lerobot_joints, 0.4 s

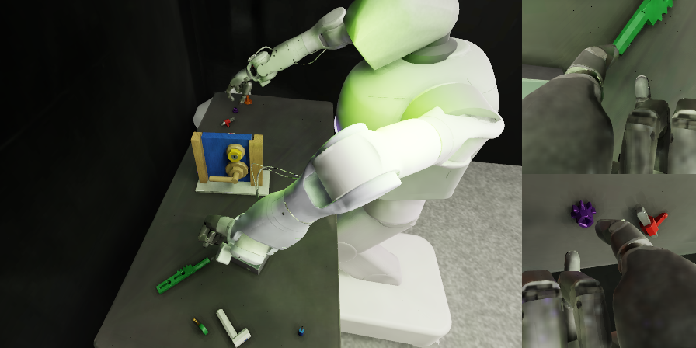R joints 80 -59 -16 60 -72 1 -10, 541 -491 56, 15 9 -98, -76 65 -5, 32, tips -52 -70 199, -48 -109 198, -29 -73 101, -9 -76 96, 11 -84 87. L joints 113 -35 -76 81 -129 -26 -20, 535 291 54, 55 27 -79, 59 -79 14, 34, tips -46 75 196, -46 117 196, -23 80 98, -2 81 92, 15 86 84. Camera 364 727 826, 4 -70 -72, -100 -5 0
{"right_j1.pos": 80.2, "right_j2.pos": -59.4, "right_j3.pos": -16.2, "right_j4.pos": 59.9, "right_j5.pos": -71.6, "right_j6.pos": 1.0, "right_j7.pos": -10.0, "right_grip.pos": 34, "right_thumb_x.pos": -51.7, "right_thumb_y.pos": -69.7, "right_thumb_z.pos": 199.3, "right_index_x.pos": -48.4, "right_index_y.pos": -108.7, "right_index_z.pos": 197.8, "right_middle_x.pos": -29.1, "right_middle_y.pos": -73.4, "right_middle_z.pos": 100.8, "right_ring_x.pos": -8.9, "right_ring_y.pos": -76.5, "right_ring_z.pos": 95.9, "right_little_x.pos": 10.6, "right_little_y.pos": -84.5, "right_little_z.pos": 87.0, "left_j1.pos": 113.3, "left_j2.pos": -35.3, "left_j3.pos": -75.8, "left_j4.pos": 80.8, "left_j5.pos": -128.6, "left_j6.pos": -26.2, "left_j7.pos": -19.7, "left_grip.pos": 36, "left_thumb_x.pos": -46.4, "left_thumb_y.pos": 75.0, "left_thumb_z.pos": 196.3, "left_index_x.pos": -45.7, "left_index_y.pos": 117.3, "left_index_z.pos": 195.6, "left_middle_x.pos": -23.1, "left_middle_y.pos": 79.9, "left_middle_z.pos": 98.1, "left_ring_x.pos": -2.3, "left_ring_y.pos": 81.1, "left_ring_z.pos": 92.4, "left_little_x.pos": 14.9, "left_little_y.pos": 85.8, "left_little_z.pos": 84.0}

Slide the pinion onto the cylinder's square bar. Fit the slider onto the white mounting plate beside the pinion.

{"right_j1.pos": 79.5, "right_j2.pos": -58.7, "right_j3.pos": -16.2, "right_j4.pos": 58.9, "right_j5.pos": -71.4, "right_j6.pos": 0.5, "right_j7.pos": -9.7, "right_grip.pos": 36, "right_thumb_x.pos": -51.6, "right_thumb_y.pos": -70.0, "right_thumb_z.pos": 199.2, "right_index_x.pos": -48.2, "right_index_y.pos": -108.2, "right_index_z.pos": 197.6, "right_middle_x.pos": -29.1, "right_middle_y.pos": -73.4, "right_middle_z.pos": 100.7, "right_ring_x.pos": -8.9, "right_ring_y.pos": -76.5, "right_ring_z.pos": 95.9, "right_little_x.pos": 10.5, "right_little_y.pos": -84.5, "right_little_z.pos": 87.0, "left_j1.pos": 111.8, "left_j2.pos": -34.6, "left_j3.pos": -75.6, "left_j4.pos": 79.8, "left_j5.pos": -129.3, "left_j6.pos": -25.6, "left_j7.pos": -21.1, "left_grip.pos": 38, "left_thumb_x.pos": -46.4, "left_thumb_y.pos": 75.2, "left_thumb_z.pos": 196.2, "left_index_x.pos": -45.4, "left_index_y.pos": 116.5, "left_index_z.pos": 195.3, "left_middle_x.pos": -23.1, "left_middle_y.pos": 80.0, "left_middle_z.pos": 98.0, "left_ring_x.pos": -2.3, "left_ring_y.pos": 81.1, "left_ring_z.pos": 92.4, "left_little_x.pos": 14.9, "left_little_y.pos": 85.8, "left_little_z.pos": 84.0}
